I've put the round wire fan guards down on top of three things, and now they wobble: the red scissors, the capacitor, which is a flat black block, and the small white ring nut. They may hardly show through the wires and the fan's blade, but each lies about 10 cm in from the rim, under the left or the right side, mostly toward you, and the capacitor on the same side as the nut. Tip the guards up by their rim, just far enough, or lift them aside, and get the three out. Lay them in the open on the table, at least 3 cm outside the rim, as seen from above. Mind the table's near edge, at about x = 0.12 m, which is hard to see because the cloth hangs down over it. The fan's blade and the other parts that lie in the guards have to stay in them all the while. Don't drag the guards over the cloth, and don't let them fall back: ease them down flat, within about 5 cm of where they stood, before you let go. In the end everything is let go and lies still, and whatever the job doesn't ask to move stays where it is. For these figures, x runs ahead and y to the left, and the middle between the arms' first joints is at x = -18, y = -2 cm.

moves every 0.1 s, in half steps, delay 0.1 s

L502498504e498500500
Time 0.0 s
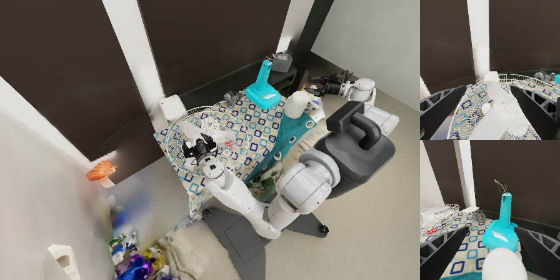C557 R630685460416526548551502586083e669708364 L475689376466530589593498537082e555711287

L505490514502502502500e496500504
L510480529506504504500e492500507
L515468541508504504500e485500509
L523462554510506505500e479498511
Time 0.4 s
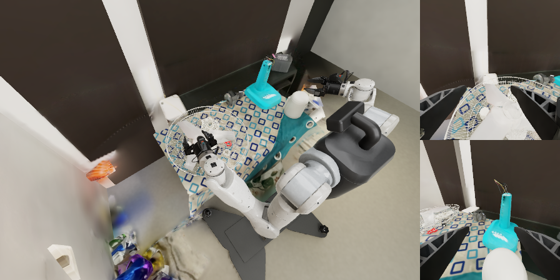C557 R630685460416526548551502586083e669708364 L477686380466527590594498535082e554711288

L530452564512508507500e477498515
L538448570514510507500e473496518
L547444577516510505500e471496518
L555444578514510503500e467494520
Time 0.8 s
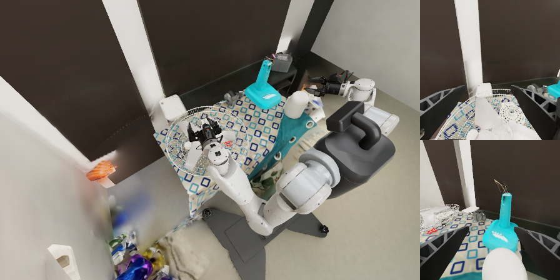C557 R630685460416526548551502586083e669708364 L483676394471518594595499530082e549711291

L565444580514512503500e464492524
L571446579512512503500e462490524
L579454575510512501500e462488524
L586462569508512499500e462488524
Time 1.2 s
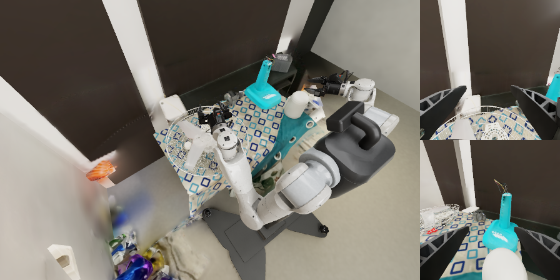C557 R630685460416526548551502586083e669708364 L497665411478508597597497522082e542709295

L592472566504512498500e462486524
L594484560500512498500e460482524
L597498552498510496500e461482522
L594514542492508496500e463480520
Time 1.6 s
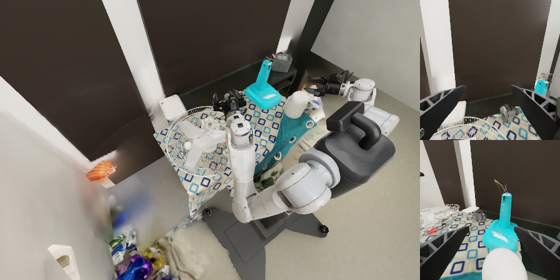C557 R630685460416526548551502586083e669708364 L516661424486506599599494515082e534706300

L592530534488508497500e463478520
L587542525484506499500e463478518
L579558515480504501500e465476516
L570568504478504503500e467476514
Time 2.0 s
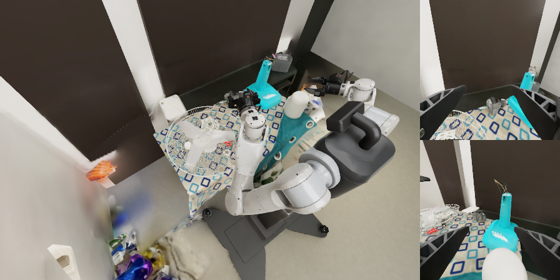C557 R630685460416526548551502586083e669708364 L532667430490515598599492511082e527702304

L561578494476502504500e469476512
L549582485473498508500e469474512
L538584476471496510500e471474512
L526582470471496510500e473476510
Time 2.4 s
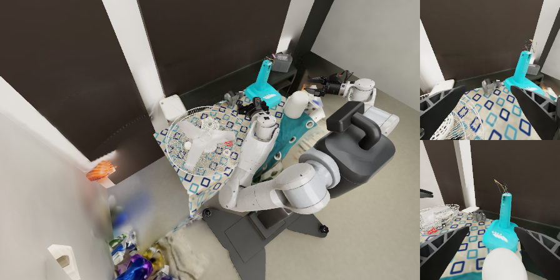C557 R630685460416526548551502586083e669708364 L546685428488535593599499513082e520696307

L516580465473496510500e476478506
L508574462475496512500e480480505
L502568460477496513500e482482505
L496558462479496513500e484482503
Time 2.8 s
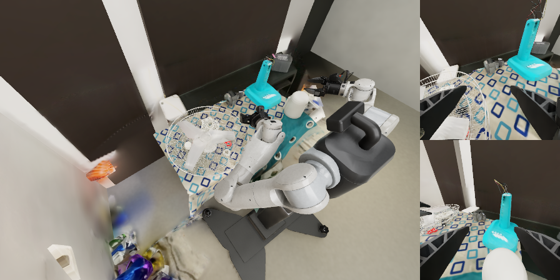C557 R630685460416526548551502586083e669708364 L548700422483550585599508515082e516692309

L492548463481496513500e486484505
L492536471485496509500e490488503
L493526480490496507500e494492502
L495514488494498506500e496496502
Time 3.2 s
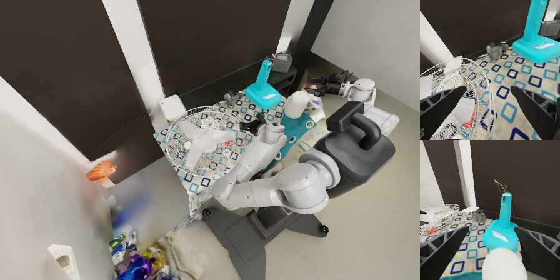C557 R630685460416526548551502586083e669708364 L547711414476559577597518517082e513689309

L498506494e498498500
hold
hold
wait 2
L496516502500500500463
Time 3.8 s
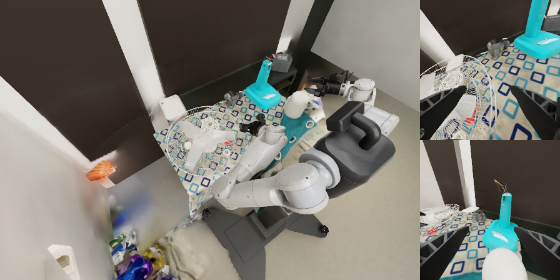C557 R630685460416526548551502586083e669708364 L547712413474561575596521517082e513689309

L490532503500500500463
L486542501500500500477
L490540499500500500495
L492534498
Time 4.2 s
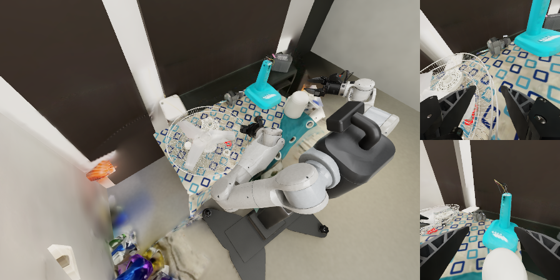C557 R630685460416526548551502586083e669708364 L545718413474560576596521517046e512688307

L494524500
L496520500
L496518498
L496518498
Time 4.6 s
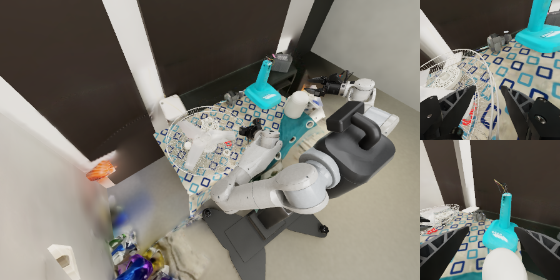C557 R630685460416526548551502586083e669708364 L544722413474560576596521517046e512688306

L496514500
L498514498
L498516498
L498514498
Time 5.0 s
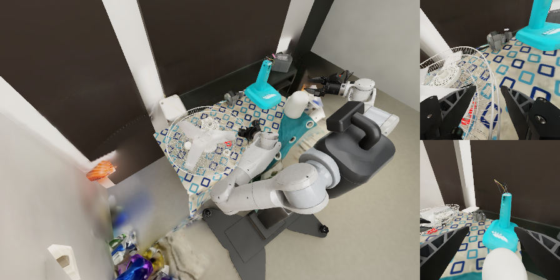C557 R630685460416526548551502586083e669708364 L543725413474560576596521517046e512688305

L498508500
hold
hold
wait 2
L504502500500500498460
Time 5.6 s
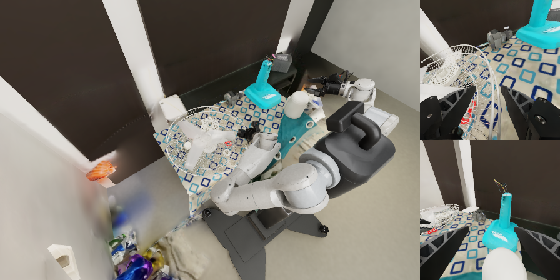C557 R630685460416526548551502586083e669708364 L543726413474560576596521517046e512688305

L506500500500500498460
L504500500500500500467
L510502501498502500486
L510502501498502498488
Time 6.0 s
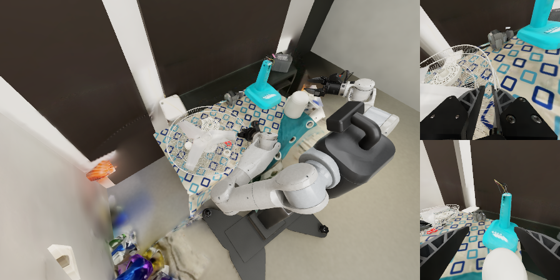C557 R630685460416526548551502586083e669708364 L543726413473560575596521518012e512689305

L510502501500502498488
L510502499500502498488
L510502499
L504482498500502492490
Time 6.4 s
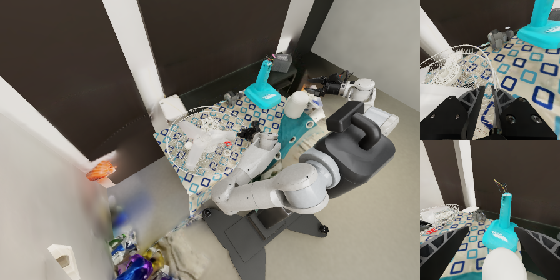C557 R630685460416526548551502586083e669708364 L543726413473560575596522518012e512688305

L498464498501502486490
L486450501503500486490
L482446501505498488490
L480444501507498490490
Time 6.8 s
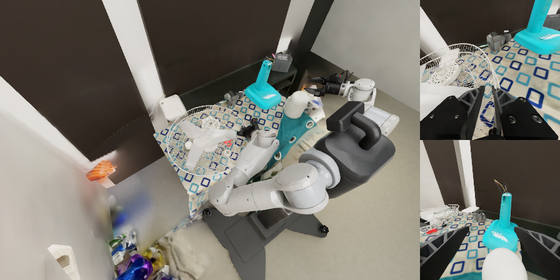C557 R630685460416526548551502586083e669708364 L543720412480563575598512516013e509686303

L478444503507498490490
L476442503507498488490
L474442502507498488490
L474444500505498490490
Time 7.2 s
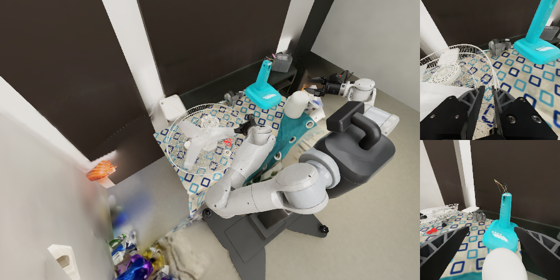C557 R630685460416526548551502586083e669708364 L540711412486563576599502517013e506682300

L472446500505498490490
L470446502507498490490
L470446500507498490490
L468448500507498490490
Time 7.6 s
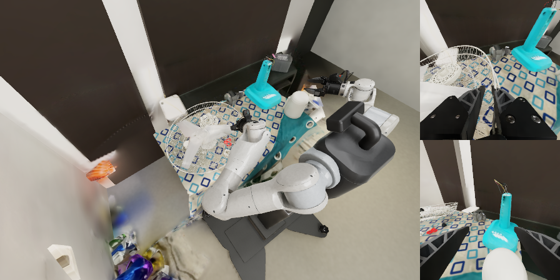C557 R630685460416526548551502586083e669708364 L536703411492563577598492517012e504678296

L466448500505498490490
L476466501
L484482503
L490492503
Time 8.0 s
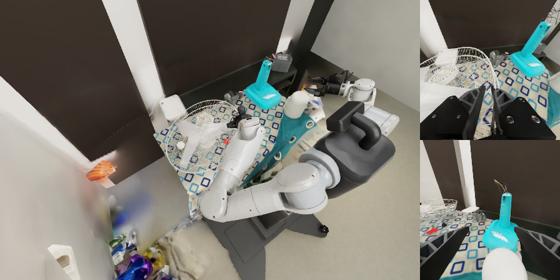C557 R630685460416526548551502586083e669708364 L532696410496562578598485517011e502674293

L492492503
L492492503
L490492503
L492494501
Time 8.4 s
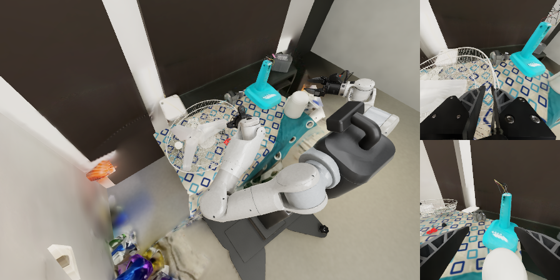C557 R630685460416526548551502586083e669708364 L532696411496562578598486517011e502674293

L494496502
L496498500
L496498500
hold
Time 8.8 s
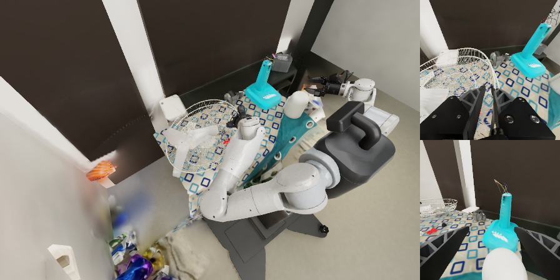C557 R630685460416526548551502586083e669708364 L532695411495562579598486517011e502674293

hold
hold
hold
hold
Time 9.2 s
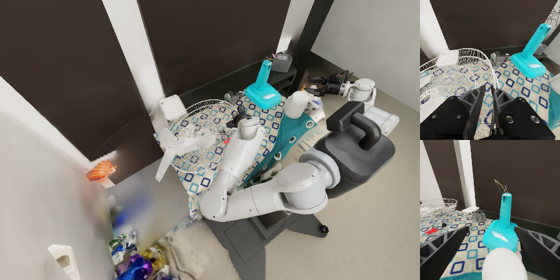C557 R630685460416526548551502586083e669708364 L532695411495561579598486517010e502674293

hold
hold
R496502500e500500500
R482510503498498500500e498500500
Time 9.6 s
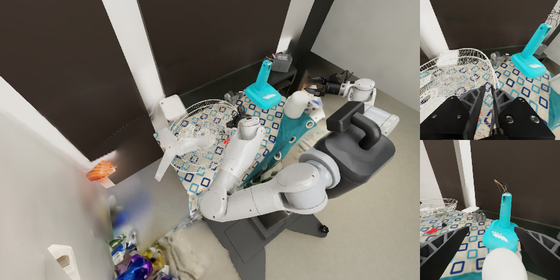C557 R630685460417526548551502586083e669708364 L531695411495561579598486517010e502674293

R462522504498494498500e498500502
R444532505496490496500e496502504
R428542502496488496500e494502504
R410548498496486496500e494502504
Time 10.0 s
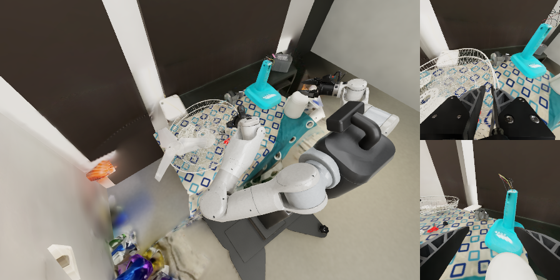C557 R624689461415528545548503588083e668708364 L531695411495561579598486517010e502674293

R394556489496484496500e492502503
R383562481496482494500e490502503
R372568468494480494500e490504503
R365570454496478494500e490504503
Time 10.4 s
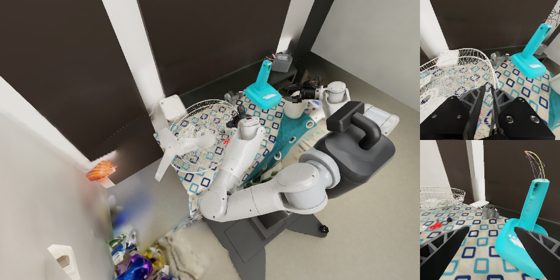C557 R600702459412533534538503593083e667709365 L531695411495561579598486517010e502674293

R361572439496476494500e488504503
R360572423496476494500e488504503
R363572409498476494500e488504501
R370570394500474494500e490502499
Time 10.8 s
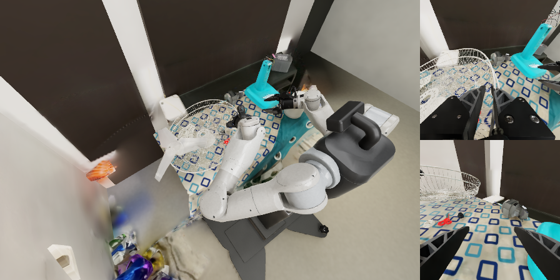C557 R576715449410538522525503597083e665709365 L531695411495561579598486517010e502674293

R377566384500474494500e490502501
R389560379500476494500e490502501
R404554374500476496500e490502499
R418548373500478498500e492502498
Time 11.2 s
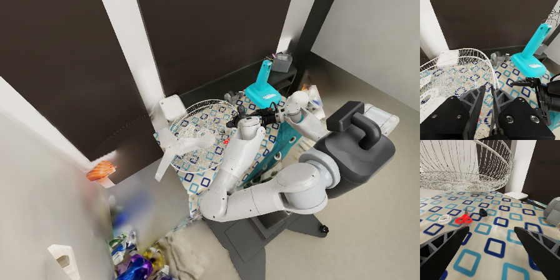C557 R549730424409542506507502600083e663710365 L531695411495561579598486517010e502674293

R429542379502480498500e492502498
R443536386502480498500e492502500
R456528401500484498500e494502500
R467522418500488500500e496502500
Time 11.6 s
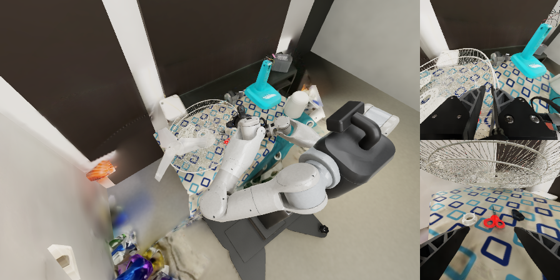C557 R536738400410543494494501600083e661710364 L531695411495561579598486517010e502674293

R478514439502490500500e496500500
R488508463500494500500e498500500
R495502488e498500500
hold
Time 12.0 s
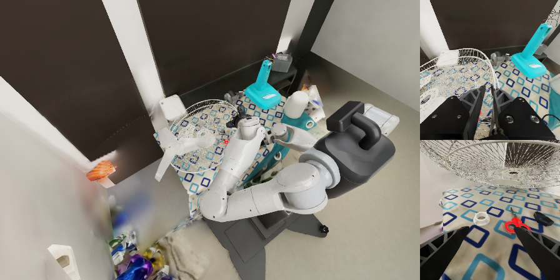C557 R532741390410543489488501599083e661710364 L531695411495561579598486517010e502674293

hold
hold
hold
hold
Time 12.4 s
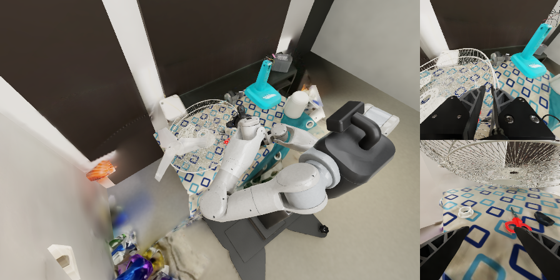C557 R532741390410543489488501599083e661711364 L531695411495561579598486517010e502674293

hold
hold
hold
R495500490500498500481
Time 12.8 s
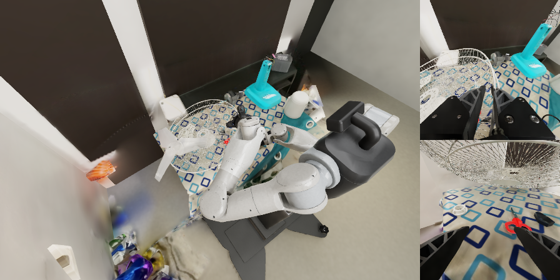C557 R532741390410543489488501599083e661711364 L531695411495561579598486517010e502674293

R489500477500498500481
R486500471500498500490
R488502471500498498500
R490502475500496498500
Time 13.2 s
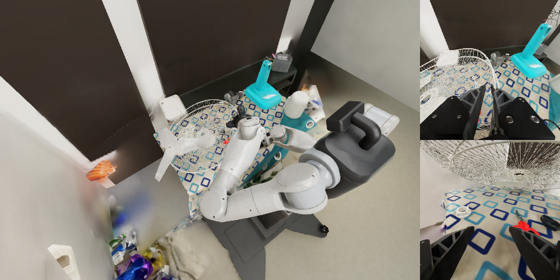C557 R529741386410543488487500599065e659711363 L531695411495561579598486517010e502674293

R488500475
R488500475
R488502471500498500500
R490502471500496500500
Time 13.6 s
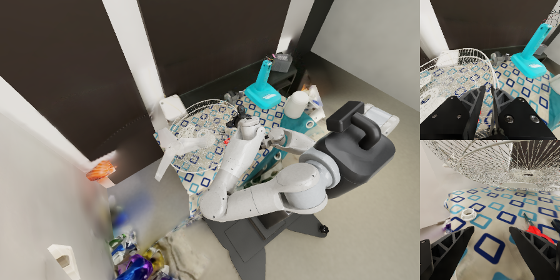C557 R527741381411543487485500599065e658711362 L531695411495561579598486517010e502674293

R488502471
R488502473500498500500
R489502477
R489504479498498498500
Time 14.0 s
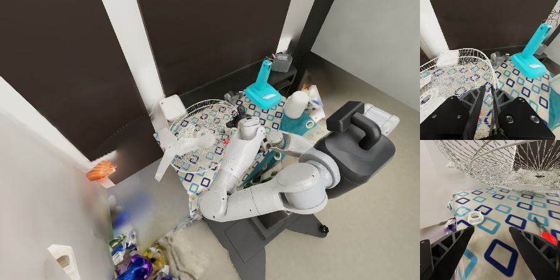C557 R524741375411543485483500599065e656712361 L531695411495561579598486517010e502674293

R488504475498496498500
R486502475
R486502475
R486502475500498500500
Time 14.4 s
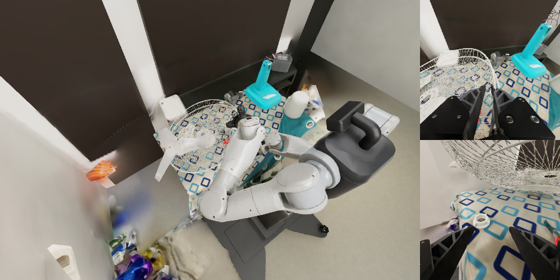C557 R522741371411543483481501598065e654712360 L531695411495561579598486517010e502674293

R486504475
R489502483500498500500
R487504489
R482508495
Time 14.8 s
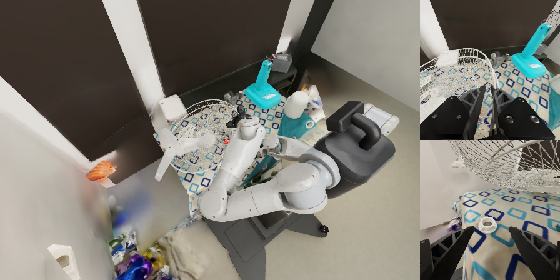C557 R519741367412543482480501598065e651712358 L531695411495561579598486517010e502674293

R482508493
R484508495
R486508495
R486506497
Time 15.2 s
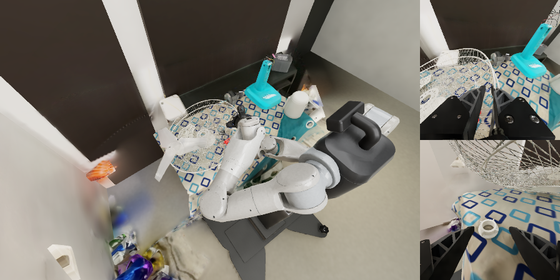C557 R516743365412543481480501598065e649712358 L531695411495561579598486517010e502674293

R488506497
R490504497
R490506497
R494502498
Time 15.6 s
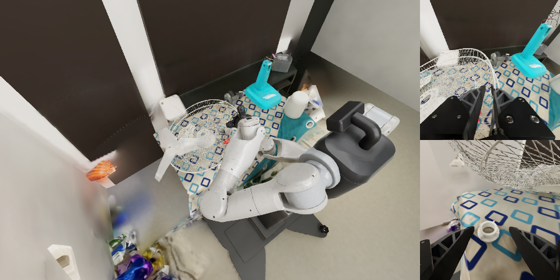C557 R513744365412543481480501598065e646713358 L531695411495561579598486517010e502674293

R496504500
R494504500
R492506498
R492504498
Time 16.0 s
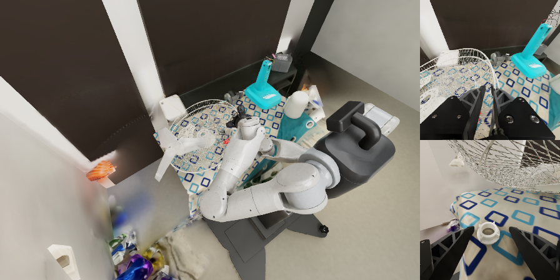C557 R512745365412543481480501598065e645713358 L531695411495561579598486517010e502674293

R494506498
R494504500
R494506500
R492506500
